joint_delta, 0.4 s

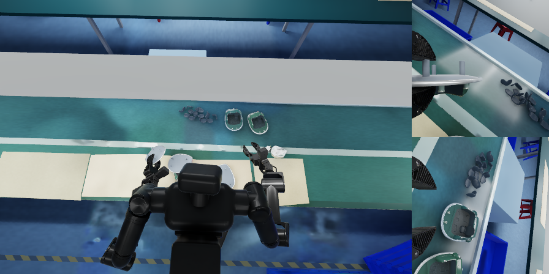R joints 35 -22 -17 -124 -15 24 27, 382 -300 229, 80 35 -49, 40 -92 0, 51. L joints 61 20 4 -143 -38 26 -4, 275 313 247, 84 8 -53, -39 -59 -71, 35. Camera -33 -22 1506, 34 1 -94, 3 -100 0

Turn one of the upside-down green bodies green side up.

R476489553578522355560499 L437493430468550562463465
